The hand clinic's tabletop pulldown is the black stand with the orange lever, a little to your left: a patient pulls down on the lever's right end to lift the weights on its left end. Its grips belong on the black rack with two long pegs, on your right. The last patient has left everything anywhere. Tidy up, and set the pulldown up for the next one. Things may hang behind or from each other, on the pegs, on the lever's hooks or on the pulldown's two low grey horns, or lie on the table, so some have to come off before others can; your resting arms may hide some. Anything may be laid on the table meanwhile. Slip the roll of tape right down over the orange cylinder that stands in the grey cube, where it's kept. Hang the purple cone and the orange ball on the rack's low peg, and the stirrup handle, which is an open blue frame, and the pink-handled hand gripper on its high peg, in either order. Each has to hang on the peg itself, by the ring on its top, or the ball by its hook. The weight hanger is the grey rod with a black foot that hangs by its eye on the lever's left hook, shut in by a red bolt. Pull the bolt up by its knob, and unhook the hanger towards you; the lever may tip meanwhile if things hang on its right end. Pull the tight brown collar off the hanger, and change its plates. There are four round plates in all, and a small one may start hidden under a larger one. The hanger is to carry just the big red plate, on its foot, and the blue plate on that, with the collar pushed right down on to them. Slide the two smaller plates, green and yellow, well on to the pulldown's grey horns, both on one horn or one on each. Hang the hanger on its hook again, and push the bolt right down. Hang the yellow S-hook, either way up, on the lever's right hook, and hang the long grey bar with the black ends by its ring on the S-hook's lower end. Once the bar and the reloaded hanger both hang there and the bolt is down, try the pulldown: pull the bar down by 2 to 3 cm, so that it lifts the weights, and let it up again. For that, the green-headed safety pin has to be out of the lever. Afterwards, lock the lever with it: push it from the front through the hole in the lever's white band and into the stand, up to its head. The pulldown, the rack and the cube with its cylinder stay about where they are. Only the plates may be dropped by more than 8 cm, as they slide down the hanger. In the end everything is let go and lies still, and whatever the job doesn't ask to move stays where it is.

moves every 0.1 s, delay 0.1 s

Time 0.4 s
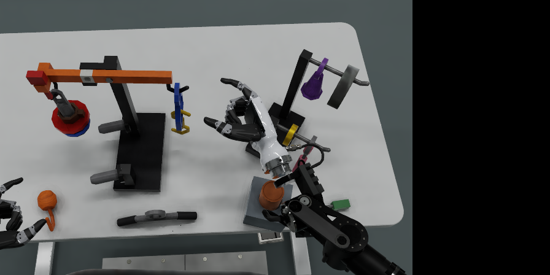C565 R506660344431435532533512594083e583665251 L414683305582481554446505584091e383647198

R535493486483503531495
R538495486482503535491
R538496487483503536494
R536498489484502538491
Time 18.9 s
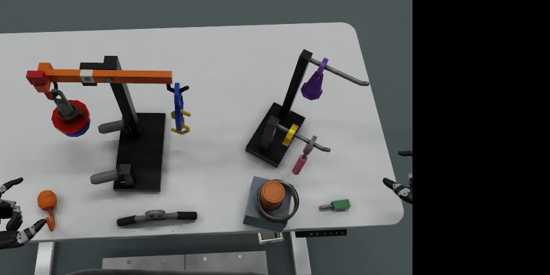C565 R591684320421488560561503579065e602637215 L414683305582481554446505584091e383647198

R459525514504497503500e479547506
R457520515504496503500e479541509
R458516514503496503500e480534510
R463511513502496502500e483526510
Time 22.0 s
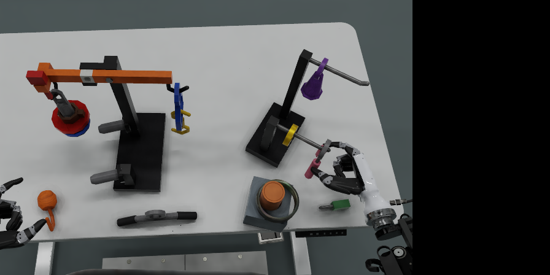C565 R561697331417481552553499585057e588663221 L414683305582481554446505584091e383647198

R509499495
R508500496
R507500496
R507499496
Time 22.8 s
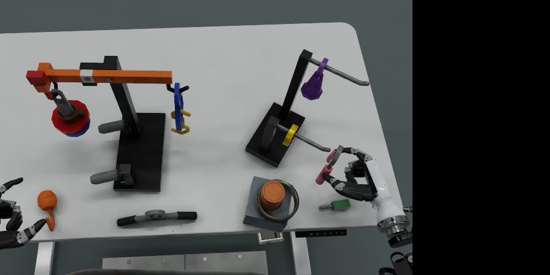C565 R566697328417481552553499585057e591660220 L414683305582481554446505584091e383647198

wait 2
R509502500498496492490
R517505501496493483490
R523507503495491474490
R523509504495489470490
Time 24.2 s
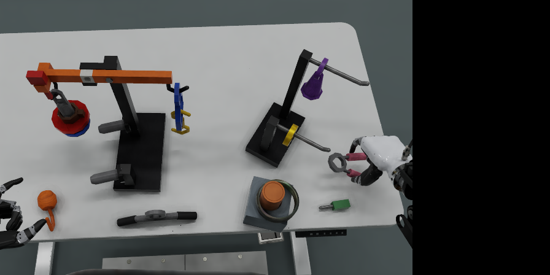C565 R583710333457590509501491600057e602642240 L414683305582481554446505584091e383647198

R487513512495492476490
R488515509497495486490
R495519504499498494490
R496520501
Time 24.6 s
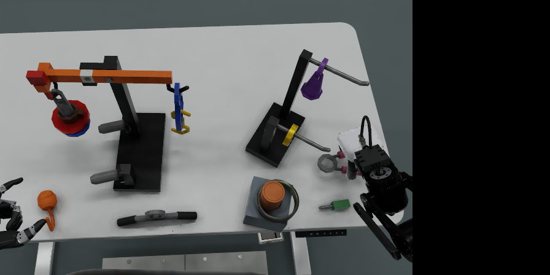C565 R580715337481598501491497600057e598647249 L414683305582481554446505584091e383647198

R499517499
R498515498
R498508499499500500524
R499504499499500500524
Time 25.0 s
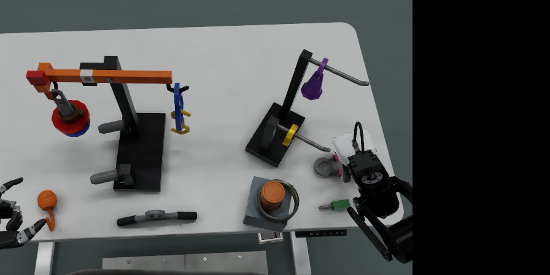C565 R580721336481598501492497600057e596650250 L414683305582481554446505584091e383647198

R499501500500499500518
R499501499500499500505
hold
hold
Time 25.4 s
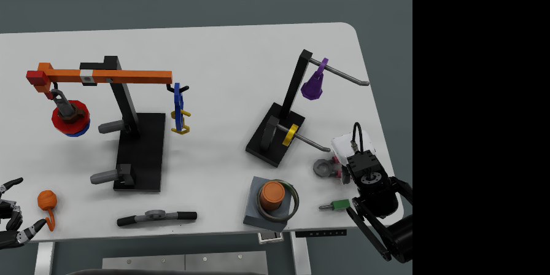C565 R579721336481598501491498600069e597649250 L414683305582481554446505584091e383647198

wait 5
R497491496
R495482491
R494467488497503508494
R493458486494506516494
R495447488492510525494
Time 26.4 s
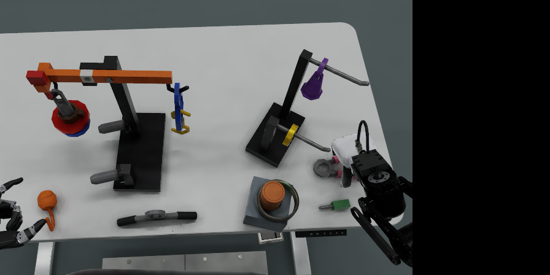C565 R576712332472596497494501600069e599645247 L414683305582481554446505584091e383647198

R495444487490513533500
R498444489492514536495
R499450489493514537500e512466482
R498457488493513537495e510468483
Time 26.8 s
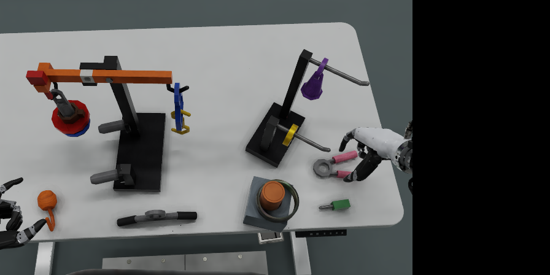C565 R571688325423564496508516598062e605634240 L414683305582481554446505584091e383647198

R500461489493513536500
R497468490493512538495
R496473491494512538500
R494478492493512539495e500502490
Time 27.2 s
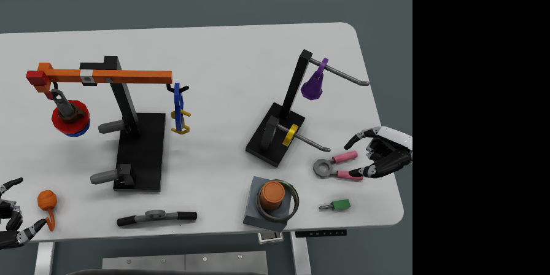C565 R568673321401513508512529595054e607628234 L414683305582481554446505584091e383647198

R493481492492511539500e500505491
R494487493491511538500
R492488494491512539500
R490492496490512539494
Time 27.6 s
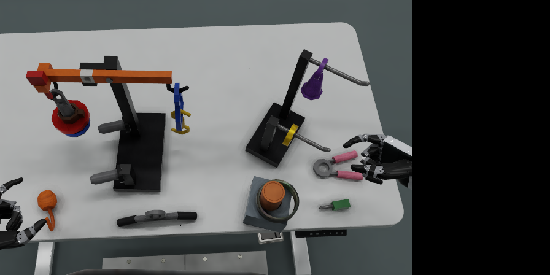C565 R565665319413459526506544590050e606633230 L414683305582481554446505584091e383647198

R488493496489512539494
R488495497488512538495e494517488
R488497498487512538500
R487498501487513538500
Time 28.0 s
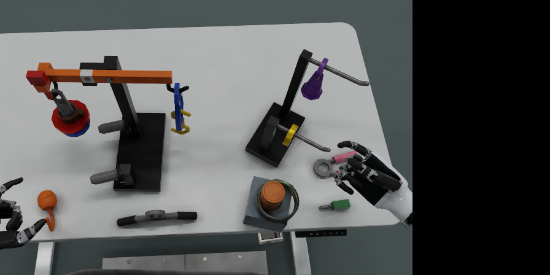C565 R560662319454425548493557582042e603641225 L414683305582481554446505584091e383647198

R486498501487513538500
R486500502486513537494
R486502503486513537494
R486503505486513538495
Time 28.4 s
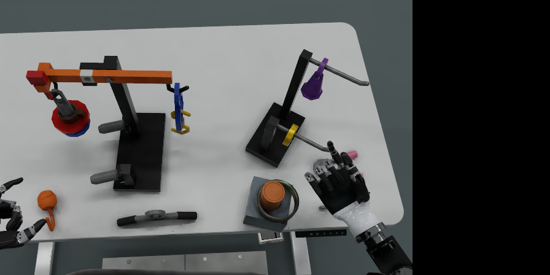C565 R555662320507425566476563574035e597651220 L414683305582481554446505584091e383647198

R486505506485512538500
R485507507485511538500
R485508508485511538500
R485511509485509539500
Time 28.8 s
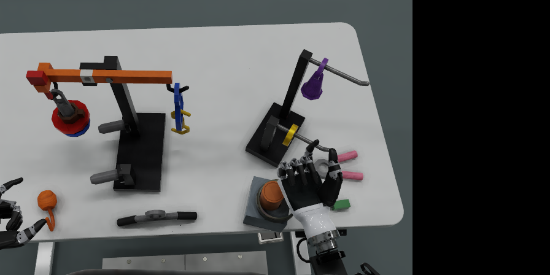C565 R551665323548453574457561567033e589661217 L414683305582481554446505584091e383647198

R485513509485508539500
R485516510485506539500
R485518511485504539500e461524501
R486520512485502539500e466519502
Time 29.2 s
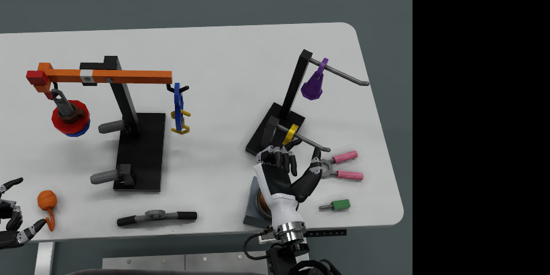C565 R545673328568511572431541559033e575673219 L414683305582481554446505584091e383647198

R488521512486502539500
R489520512487499536500
R490520512488497534500
R495513509492498524500
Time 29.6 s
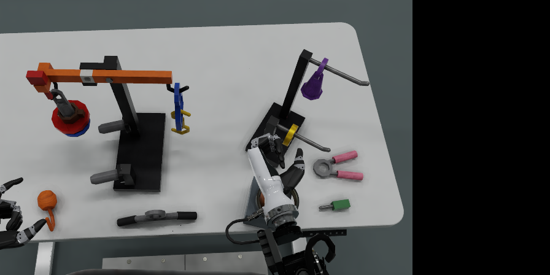C565 R540683332547559566415509552033e567677220 L414683305582481554446505584091e383647198

R498509507495499515500
R499504504498499507500e507498505
R501500502e508498504
hold
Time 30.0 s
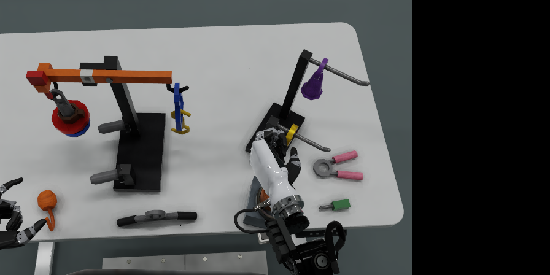C565 R539685334538567564414500551033e567677222 L414683305582481554446505584091e383647198

hold
hold
R504505506
R507511512501500499500
R509512512
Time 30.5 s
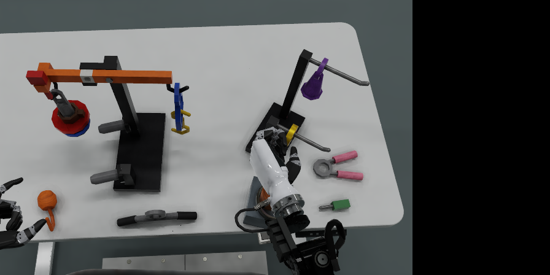C565 R540687336538566565414500551032e568677223 L414683305582481554446505584091e383647198

R508510510
R505505506500500500471
R502502502500500500471
R501500501501500500494
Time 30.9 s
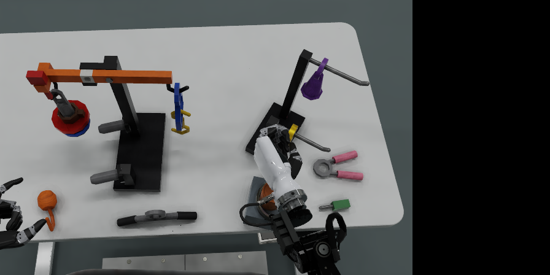C565 R542690338538566565414500551011e568677225 L414683305582481554446505584091e383647198

R501500501500500500494
R501500500500500500494
R508495496
R515491491
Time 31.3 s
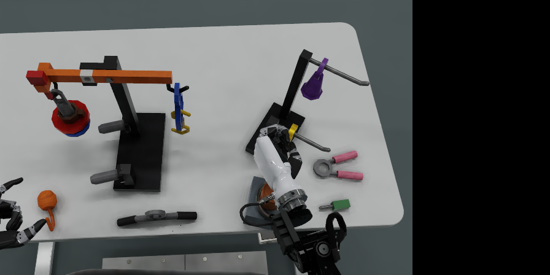C565 R542690338538566565414500550011e569677224 L414683305582481554446505584091e383647198

R523492487
R527496485
R529497484
R527497486
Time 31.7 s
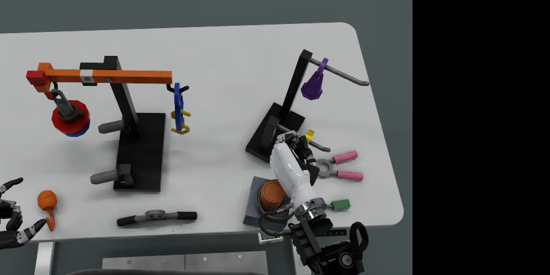C565 R552687332537566565414499550011e574673217 L414683305582481554446505584091e383647198

R518498491
R514499492
R513499492
R514499493
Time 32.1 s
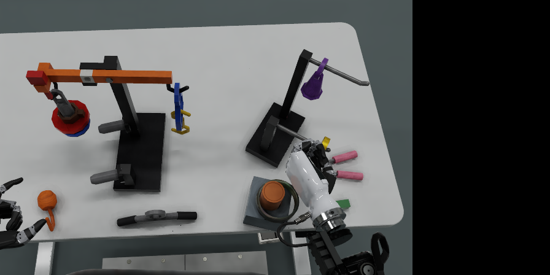C565 R558687328538566565414500550011e578669212 L414683305582481554446505584091e383647198

R512499494
R509499495
R507500496
R507499497
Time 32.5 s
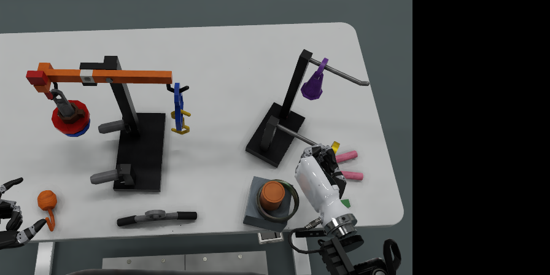C565 R562687326538566565414500550011e580666209 L414683305582481554446505584091e383647198

R508499497
R508499496
R506500497
R503500498
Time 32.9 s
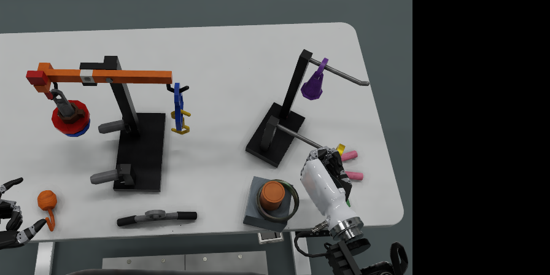C565 R564686325538566565414500550011e580665207 L414683305582481554446505584091e383647198

hold
hold
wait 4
R501491489505498498494 L513498503501502499494
R502484478511496495494 L525495505502503498494
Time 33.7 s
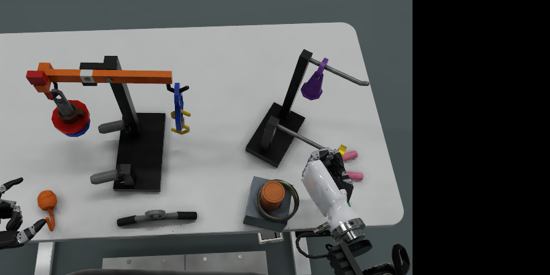C565 R564685324538564566413499550011e581664206 L415683305582481554446505584091e384647198

R484481475509490502494 L542490509504505497495
R464479477505483510494 L552488512505506496500
R449479483503481514494 L558484515506507495500
R443486487501482515494 L560483516507508495500
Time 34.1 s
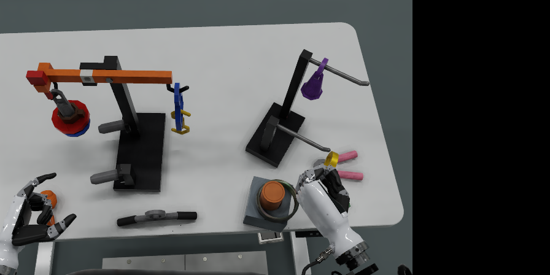C565 R552676315517558580406485531011e581658199 L435680308585475545454503589085e388655203

R437488491500483516494 L562482516507509495494
R436489494501483516494 L562482516507509494494
R435489496502483516494 L561482516508510494493
R436490497502483516494 L561483516509511494500
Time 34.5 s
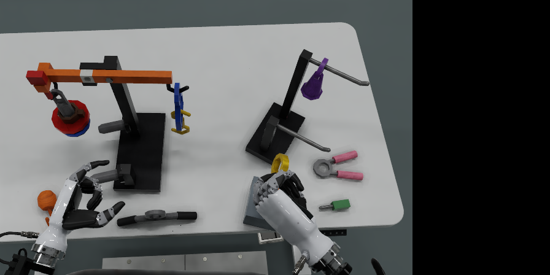C565 R526672312484557581407464507011e580663204 L460674313589465531467498594077e395665213

R436489498502483516494 L557483514509512493492
R436490500502483516494 L552483513509513493494
R444491501503485514494 L538487510508511495495
R451492501502487512494e491515536 L527489507507508495500
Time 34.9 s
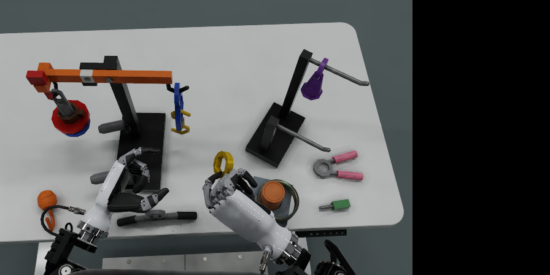C565 R501668312454547576418445484011e575671215 L480669316589455511482489598068e404671224

R466495501501491508494e499507531 L513494503504504497500
R478498500501494505494 L505497501
R490500500501498502494
R496500500e502500505
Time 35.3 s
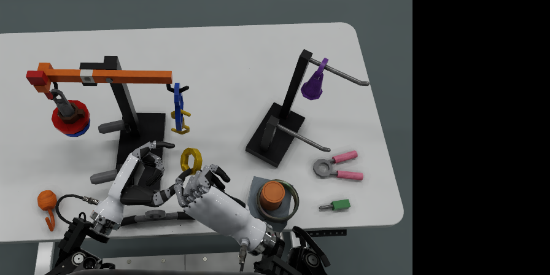C565 R492666313444541572424439476011e573675223 L483667317588453507485486598067e407673228

Re504498504
hold
hold
hold
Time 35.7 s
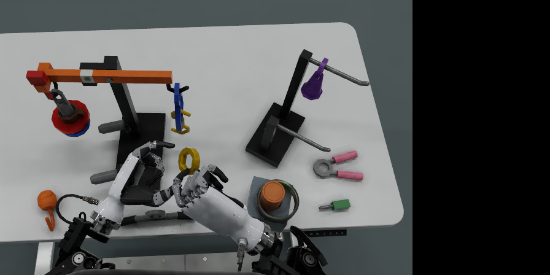C565 R491666313444541572425439476011e574674224 L483667317588453507485486598067e407673229

L508495501500500501500
L516490503501499502500
L514490502
L508493501
L505496501e497498508
